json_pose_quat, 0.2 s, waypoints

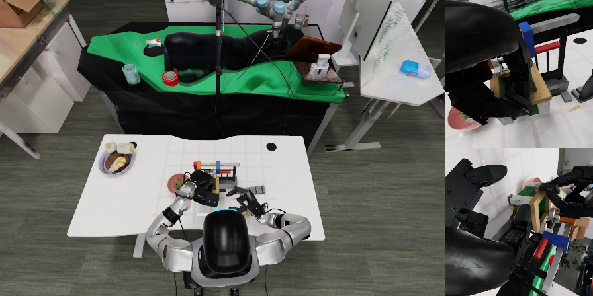R 250 -42 150, -6 99 -16, 95 10 28, 45, tips -9 60 129, -2 115 127, -44 50 62. L 290 50 169, -17 -14 -98, -68 74 1, 7, tips -13 -81 123, -11 -97 123, -52 -47 58. Camera -146 11 1138, 57 -3 -82, -7 -100 -1
{"right": {"position": [0.250, -0.042, 0.150], "rotation": [0.401, -0.437, -0.624, -0.509], "gripper": 0.045, "thumb": [-0.009, 0.060, 0.129], "index": [-0.002, 0.115, 0.127], "middle": [-0.044, 0.050, 0.062]}, "left": {"position": [0.290, 0.050, 0.169], "rotation": [0.104, 0.360, -0.926, 0.036], "gripper": 0.007, "thumb": [-0.013, -0.081, 0.123], "index": [-0.011, -0.097, 0.123], "middle": [-0.052, -0.047, 0.058]}}

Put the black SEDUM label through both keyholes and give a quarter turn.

{"right": {"rotation": [0.401, -0.436, -0.624, -0.510], "gripper": 0.051, "index": [-0.002, 0.114, 0.127]}, "left": {"position": [0.290, 0.052, 0.168], "rotation": [0.096, 0.448, -0.888, 0.048], "gripper": 0.000, "index": [-0.011, -0.098, 0.123]}}
